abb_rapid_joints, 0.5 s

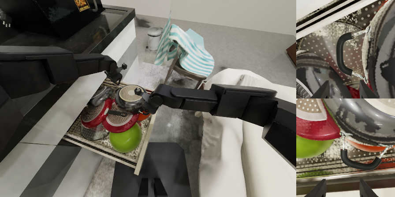R joints -48 22 87 -104 -58 -18 67, 431 26 -156, 3 32 -95, 88 -45 -12, 36. L joints 68 -29 -102 55 77 -11 -61, 646 246 -193, 2 5 -100, -68 -74 -5, 33. Torso joints 100. Base. Camera 219 23 323, 50 0 -87, 0 -100 0
T_ROB_R: MoveAbsJ [-48.1,22.2,86.7,-103.7,-57.9,-18.0,66.7], vmax, fine, tool0;
T_ROB_R: g_MoveTo 36.1;
T_ROB_L: MoveAbsJ [68.4,-29.4,-102.0,54.9,77.4,-11.1,-60.8], vmax, fine, tool0;
T_ROB_L: g_MoveTo 32.6;
Set_torso [100.0];
Set_base [0.0,0.0,0.0];

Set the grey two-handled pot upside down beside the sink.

T_ROB_R: MoveAbsJ [-47.5,21.4,87.2,-101.9,-57.3,-18.0,65.8], vmax, fine, tool0;
T_ROB_L: MoveAbsJ [67.6,-28.7,-102.2,51.4,77.1,-12.7,-59.9], vmax, fine, tool0;
T_ROB_L: g_MoveTo 31.9;
